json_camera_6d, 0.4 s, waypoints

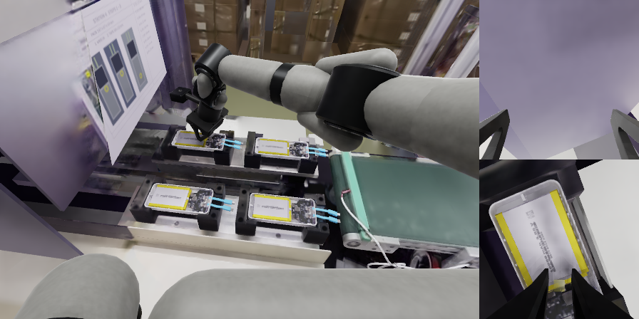R -106 -68 670, -30 52 80, 49 -63 60, 20. L -406 45 191, -26 -44 86, -4 89 45, 89. Base. Camera 676, 1 -69 -72
{"right": {"position": [-0.106, -0.068, 0.670], "rotation": [-0.817, -0.572, 0.068, 0.492, -0.631, 0.599], "gripper": 0.020}, "left": {"position": [-0.406, 0.045, 0.191], "rotation": [0.966, -0.085, 0.246, -0.035, 0.892, 0.450], "gripper": 0.089}, "base": [0.000, 0.000, 0.000]}

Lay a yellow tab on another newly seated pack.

{"right": {"position": [-0.113, -0.075, 0.656], "rotation": [-0.819, -0.572, 0.051, 0.479, -0.630, 0.611], "gripper": 0.021}, "left": {"position": [-0.406, 0.045, 0.191], "rotation": [0.966, -0.086, 0.245, -0.035, 0.892, 0.450], "gripper": 0.089}, "base": [0.000, 0.000, 0.000]}
